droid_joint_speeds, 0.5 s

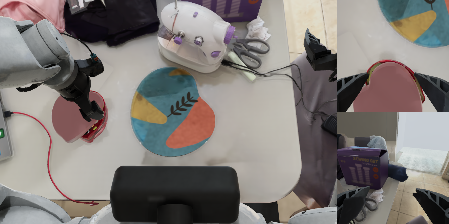R joints -95 -79 123 -127 0 48 48, 461 -307 198, 92 25 -29, 27 -96 2, 79. L joints 128 58 -97 -114 -96 23 -21, 354 220 63, 3 -18 -98, -86 -50 6, 79. Camera -7 -17 886, 38 6 -92, 3 -100 -5

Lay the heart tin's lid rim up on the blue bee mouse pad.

[0.00, 0.00, 0.00, 0.00, 0.00, 0.00, 0.00, 0.00, 0.01, 0.01, 0.00, 0.01, 0.00, 0.00, 0.00, 0.15]
